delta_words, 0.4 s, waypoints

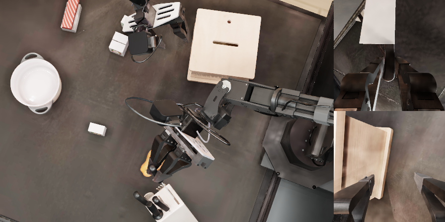R 17 1253 363, 51 78 -38, -85 52 -8, 59. L -23 1069 43, -66 27 -70, 50 -54 -68, 15. Camera 1303, 0 99 15, 100 0 0

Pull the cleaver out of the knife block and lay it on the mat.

R right 0 tipaway 0 L left 26 down 34 away 56 tipaway 13 ccw 4 tipright 22 close 15
